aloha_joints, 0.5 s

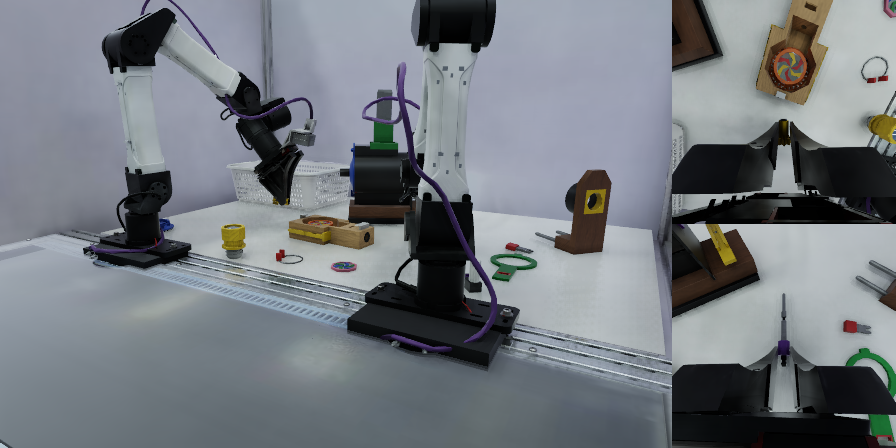R joints 26 93 24 42 24 12, 356 -194 46, 91 0 -41, 0 -100 0, 18. L joints -16 87 54 -37 33 56, 276 160 86, 14 -60 -79, -97 -23 1, 17. Camera -598 -497 284, 83 50 -23, 51 -86 0
[-0.273, 1.516, 0.946, -0.654, 0.577, 0.971, 0.19, 0.461, 1.623, 0.413, 0.741, 0.423, 0.206, 0.21]

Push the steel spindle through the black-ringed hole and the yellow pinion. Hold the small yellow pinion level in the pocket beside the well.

[-0.482, 1.583, 1.082, -0.670, 0.658, 0.953, 0.00, 0.314, 1.577, 0.427, 0.761, -0.025, 0.001, 0.00]
